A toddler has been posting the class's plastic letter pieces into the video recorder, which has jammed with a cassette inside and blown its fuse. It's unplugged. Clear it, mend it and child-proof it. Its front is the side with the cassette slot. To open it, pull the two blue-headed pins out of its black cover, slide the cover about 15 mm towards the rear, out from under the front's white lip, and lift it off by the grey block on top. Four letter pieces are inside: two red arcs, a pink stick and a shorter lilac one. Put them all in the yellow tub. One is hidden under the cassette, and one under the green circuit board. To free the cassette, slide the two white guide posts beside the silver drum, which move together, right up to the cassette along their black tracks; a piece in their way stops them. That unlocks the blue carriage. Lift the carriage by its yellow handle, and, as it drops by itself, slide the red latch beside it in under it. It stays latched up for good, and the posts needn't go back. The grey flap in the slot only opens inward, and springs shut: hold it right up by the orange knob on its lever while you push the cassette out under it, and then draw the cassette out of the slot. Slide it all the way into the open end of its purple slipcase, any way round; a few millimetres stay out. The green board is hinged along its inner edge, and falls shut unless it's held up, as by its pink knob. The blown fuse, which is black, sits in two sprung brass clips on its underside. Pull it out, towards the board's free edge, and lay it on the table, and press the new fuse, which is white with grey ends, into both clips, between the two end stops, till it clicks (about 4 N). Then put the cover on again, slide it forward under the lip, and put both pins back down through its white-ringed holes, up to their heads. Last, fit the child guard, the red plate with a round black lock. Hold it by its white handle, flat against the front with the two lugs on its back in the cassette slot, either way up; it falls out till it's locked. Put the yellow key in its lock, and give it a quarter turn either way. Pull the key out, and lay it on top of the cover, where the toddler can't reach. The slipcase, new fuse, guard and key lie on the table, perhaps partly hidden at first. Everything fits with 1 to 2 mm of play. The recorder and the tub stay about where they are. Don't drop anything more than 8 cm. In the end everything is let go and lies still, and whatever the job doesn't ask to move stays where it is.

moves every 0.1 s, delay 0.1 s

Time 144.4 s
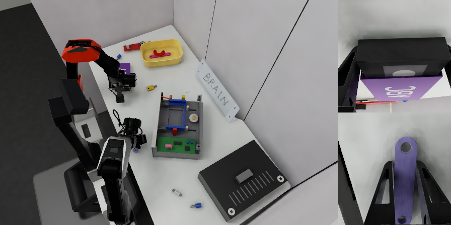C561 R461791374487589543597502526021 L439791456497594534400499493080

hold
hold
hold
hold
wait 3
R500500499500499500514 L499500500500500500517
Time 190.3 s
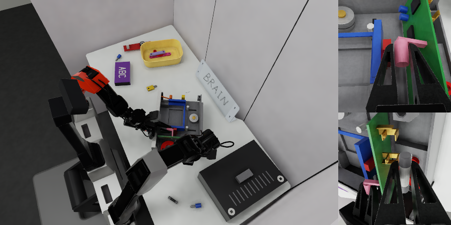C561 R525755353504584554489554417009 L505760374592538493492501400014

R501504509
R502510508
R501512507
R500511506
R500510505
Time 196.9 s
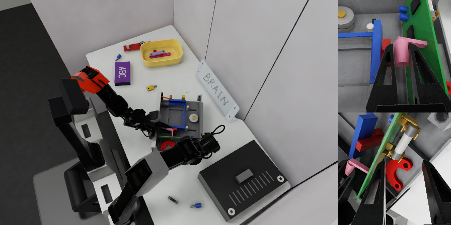C561 R523757354495578563541559430035 L505760374592538492492501400014

R492504498505484492500
R492505498505484493500
R491505498505484493500
R491506498505484493500
R490506498506484493500
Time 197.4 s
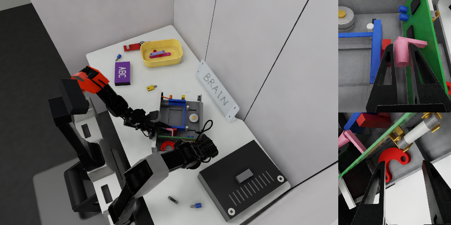C561 R519759354485573567568557453035 L505760374592538493492501400014

R491506499506485492500
R491507499506485492500
R492506500506485491500
R494506500506486491500
R494505501507486491500
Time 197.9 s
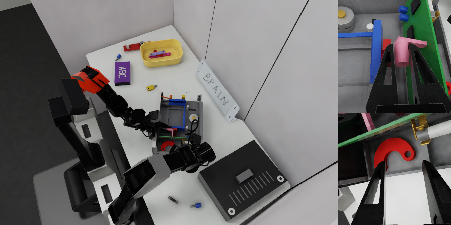C561 R514763354476568569586549482035 L505760374592538493492501400014

R495505501507486490500
R497505502507486489500
R498505502507487489500
R498505503506487489500
R497505504506487489500
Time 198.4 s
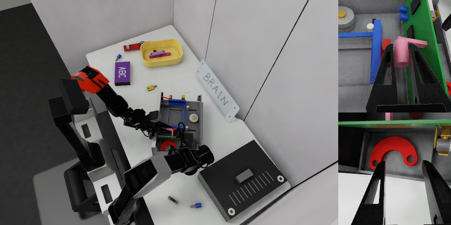C561 R512764355471564571595530511035 L505760374592538493492501400014

R498505505507487488500
R500506505507487488500
R499507505504491492500
R499508506502495496500
R498509506502496497500
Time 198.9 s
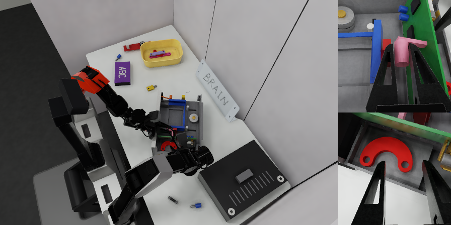C561 R512766357469563572594510532035 L505760374592538493492501400014

R498509505502497497500
R498508505501497497500
R498506504501497498500
R498504503
R499503501
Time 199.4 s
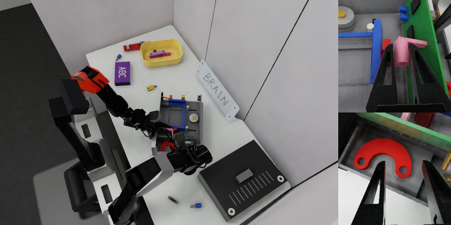C561 R512769359469562572593505536035 L505760374592538493492501400014

R499502501
hold
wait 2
R499506504
R498510505499501500500
R497512505
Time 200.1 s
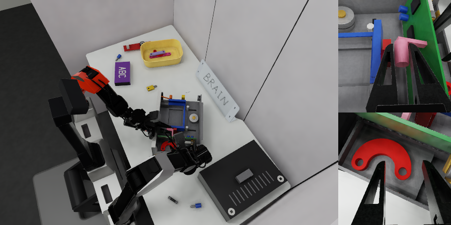C561 R512771360469562572593504537035 L505760374592538493492501400014

R498510504498500501500
R499509503
R499508503499501501500
R499508503
R498508503498501501500
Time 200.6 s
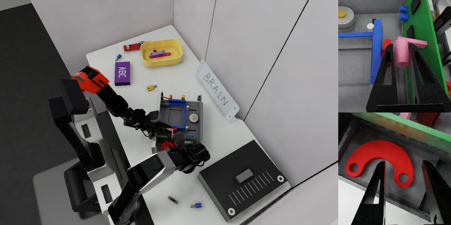C561 R511775362469563571593506536035 L505760374592538493492501400014

R499506502
R500503501
hold
hold
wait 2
R500500499500500500465
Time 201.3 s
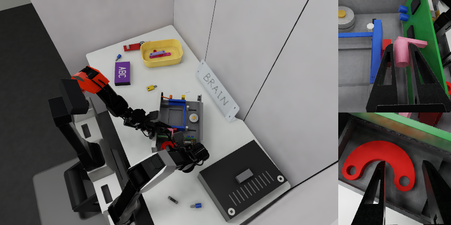C561 R510776362468563571593507535035 L505760374592538493492501400014

R500500500500500500465
R500500500500500500478
R500500500500500500479
R500497500500500500479
R500495500
R500496499
R500497500
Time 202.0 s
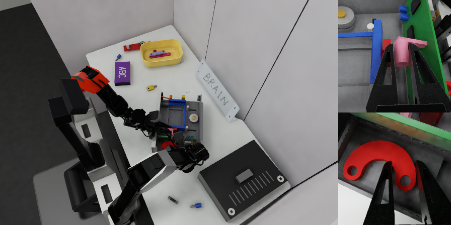C561 R510776362468564570593508535022 L505760374592538493492501400014

hold
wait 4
R502490499
R504481499
R502479486503501500490
R498483473506500501490
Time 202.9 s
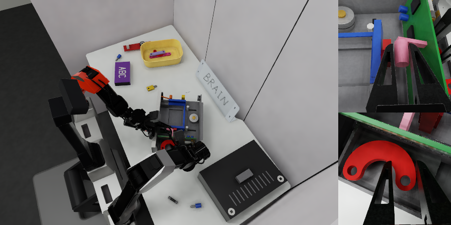C561 R510772362467563570593509536022 L505760374592538493492501400014

R497491475504501502490
R496494474502502502490
R493494469
R494493464501503501490
R498494464498503500490
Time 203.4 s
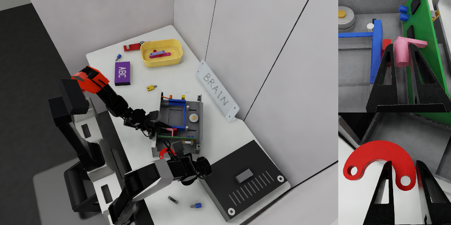C561 R508768348467559573593507536022 L505760374592538493492501400014

R500496462495501499490
R501498468495501498490
R503498484498502499490
R501498495
L498500487500502507490
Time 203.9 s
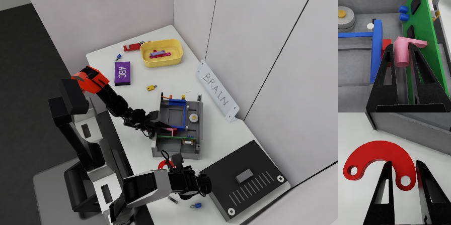C561 R508766335468563571594508534022 L505760374592538493492501400014

L496501475501503514490
L497501469501508514490
L496505468502512513490
L497507479501509508490
L498509483502508508490
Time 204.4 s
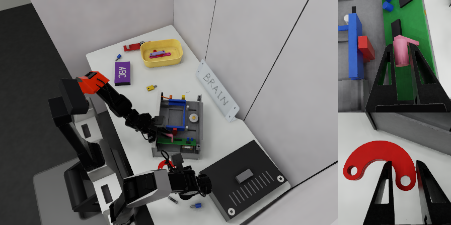C561 R508766335468563571594508534022 L505760367583555488485501401015

L498511483502509509490
L499510483502509508490
L499511486502508507490
L498511488502507506490
L498511488502506505490
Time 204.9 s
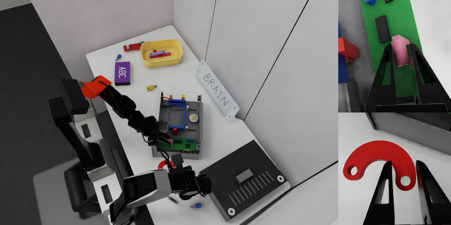C561 R508766335469563571594508534022 L504763361573566481474500403016

L498511490502506505490
L498511490502507505490
L498511490502506505490
L498508493501504503490
L498507494501503501490
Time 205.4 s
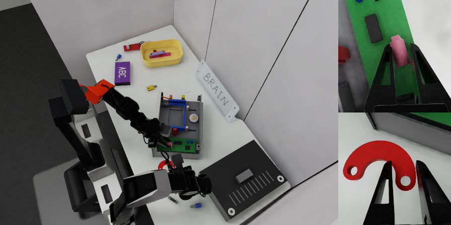C561 R508766335469563571594508534022 L504766358567571477468500405017

L499504496
L499502497
L499502497
L498503497
L499502498
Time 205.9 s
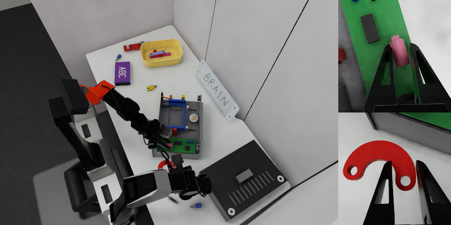C561 R508766335469563571594508534022 L504767358566571477467500406017

L499500498
hold
hold
hold
L500500500500500500521
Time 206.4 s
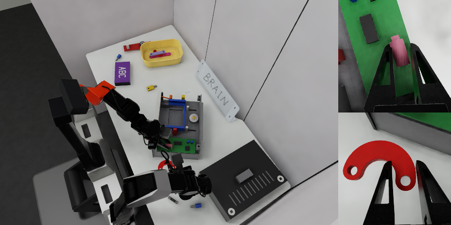C561 R508766335469563571594508534022 L504767357566571477466501406017

L500500500500500500521
L500500500498498501515
hold
hold
hold
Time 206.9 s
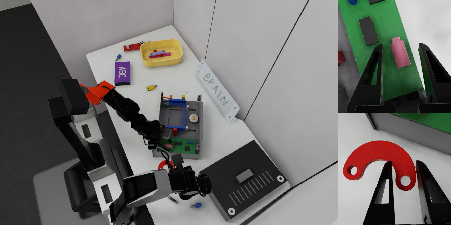C561 R508766335469563571594508534022 L504767357566571476465501406036

hold
L495486500499500499500
L490472501
L492473501499501498500
L497473501500499494500
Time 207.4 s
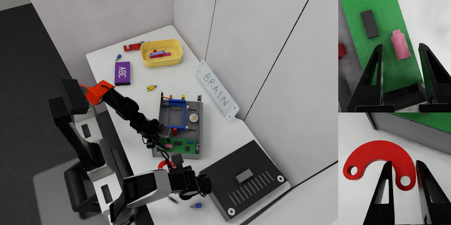C561 R508766335469563571594508534022 L502764358565572476465501406036

L500479506505497494500
L506482515509494492500
L513487523512492490500
L510491530510493493500
L507486533507495495500
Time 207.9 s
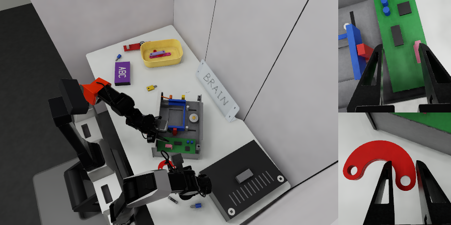C561 R508766335469563571594508534022 L504755364576565491475516405036

L506480540506494495500
R493489508501501499490 L503474539502495494500
R487479516502503498490 L498478537500497496500
R482471522504502496490 L495480538500498498500
R485477516503501496490 L496481529
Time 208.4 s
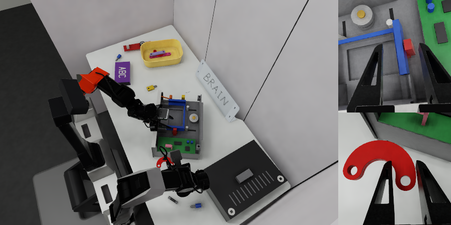C561 R506761338472562573595508531022 L506751380579562501482525405036

R482482517503499496490 L493483529
R477484521503499496490 L489486531
R472483525503497496490 L486486536498499498500
R479486517503497496490 L490485528498499498500
R480492519502497496490 L486486527498500498500
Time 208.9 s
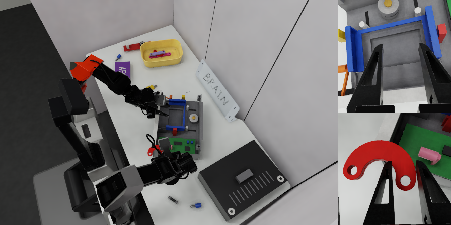C561 R496753348474560576595502531022 L502748394579562501482524404036

R478497524501497496490 L482490528497501498500
R472498529501494495490 L477492534
R478498520501496497490 L483488526498499499500
R480501521501497498490 L481489522497500498500
R480505526500499498490 L477494523497501499500
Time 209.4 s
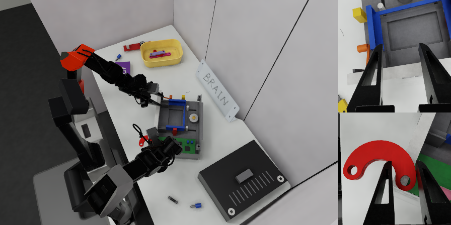C561 R487751358475561575594497534022 L495746405579561498481520404036

R475507532500497498490 L472498528497501500500
R480505523500497498490 L480494522497501498500
R481508523500499499490 L478494520497501498500
R481511527499502501490 L473499519497501499500
R476514531499501501490 L468501522497501499500
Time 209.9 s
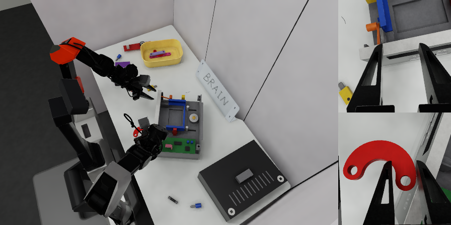C561 R479753371478561576594493532022 L484748414578562492478514403036

R482512522 L477497516498501498500
R482514522499502501490 L476498515498501498500
R482516526499506502490 L472502513496502499500
R476519530499504503490 L466507516496502501500
R482517521499502502490 L476501513
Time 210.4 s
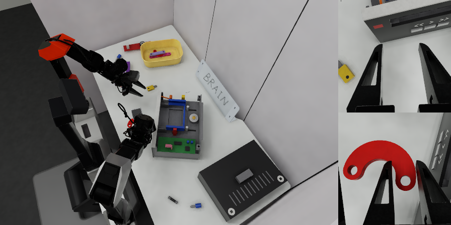C561 R473757382483561577597494525022 L473751420577563486475509404036

R484521520499503502490 L477502510498501499500
R484525522499507504490 L472507508497502500500
R480529525498507504490 L466511510497502501500
R485525517497504502490 L476505508
R488528514498503502490 L481504506499501503500
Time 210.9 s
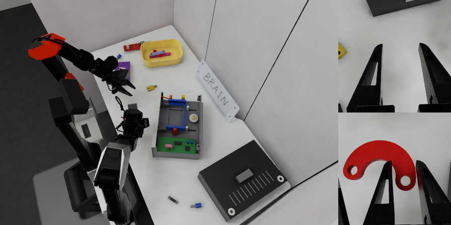C561 R465766394489560579599499514022 L458756425574564480471503404036

R491533515499505503490 L482506503500502507500
R489539515498505503490 L482509504501501508500
R491535509497504503490 L488505503501501505500
R494530504497502502490 L494501502
R497527501
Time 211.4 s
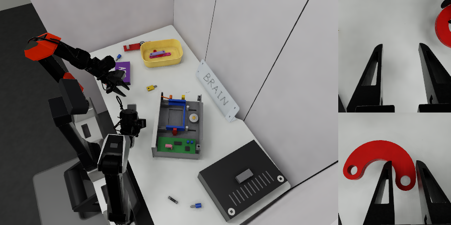C561 R461778401493560579600504506022 L451760426567571478469500405036

R498524501
R497523499
R498518499
R498515499
R498512500
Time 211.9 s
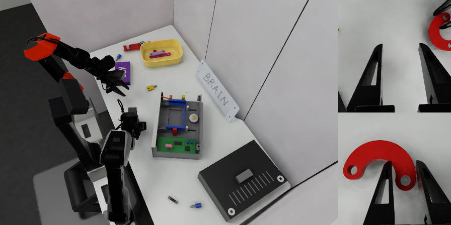C561 R461786401493561579600504505022 L451760426567571478469500405036

R498512499
R498512499
R498512499
R498510499
R498507499
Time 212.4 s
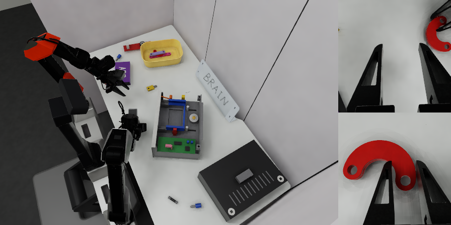C561 R461790401493561579600504505022 L451760426567571478469500405036

R498504499
R498502500
R498502500
R499502500
hold
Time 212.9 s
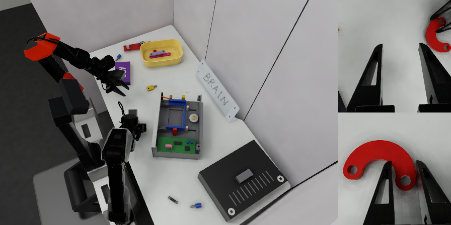C561 R461791401493561579600504505022 L451760426567571478469500405036

hold
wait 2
R500500500500501500527 L500500500500500500506
R500500500500501500527 L500500500500499500506
R499500500500500500521
hold
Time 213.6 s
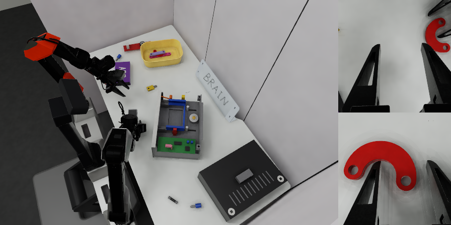C561 R461791401494561579600504505046 L451760426567571478469500405042

hold
hold
hold
R500485500
R501470500
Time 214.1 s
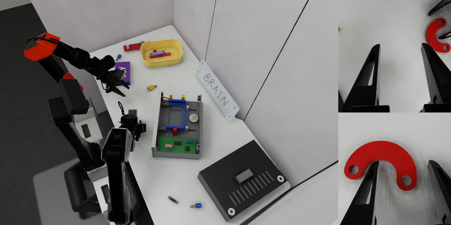C561 R461792401494562578600504505047 L451760427567571479470500405042

R501465502
R506460502506502499500
R510461498505504498500
R513458496505505497500
R510465498505504498500
